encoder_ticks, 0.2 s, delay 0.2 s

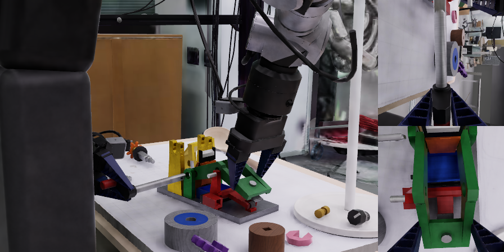R joints -54 -44 74 -89 -74 52 -139, 308 -82 67, -8 37 -92, 98 22 0, 64. L joints 30 15 -25 -84 112 42 145, 98 -10 59, 46 -81 -36, 8 -37 93, 24. Camera -261 -909 385, 47 86 -21, 88 -48 0
1434,1542,2894,1037,1209,2642,465,64,2394,2220,1761,1093,3325,2531,3697,24

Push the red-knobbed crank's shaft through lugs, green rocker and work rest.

1410,1556,2927,1045,1205,2624,485,23,2394,2220,1761,1093,3325,2531,3697,0
